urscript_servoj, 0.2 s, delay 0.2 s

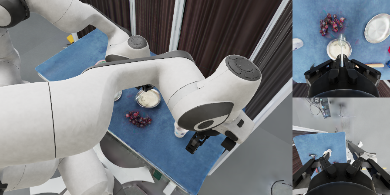R joints -11 -33 -22 -141 -13 107 19, 306 -477 347, -2 1 -100, -100 -2 2, 85. L joints -29 15 -9 -129 15 149 82, 455 -89 126, 14 1 -99, -5 100 0, 7. Camera 3 -529 942, 42 40 -82, 70 -72 1
servoj([-0.1925, -0.5799, -0.3765, -2.4537, -0.2189, 1.8745, 0.3265]) # right
rq_move(0) # right
servoj([-0.5020, 0.2581, -0.1558, -2.2494, 0.2647, 2.5955, 1.4357]) # left
rq_move(233) # left

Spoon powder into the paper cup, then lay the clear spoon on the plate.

servoj([-0.4089, 0.1104, -0.1268, -2.5353, 0.2351, 2.7495, 1.5592]) # left
rq_move(254) # left
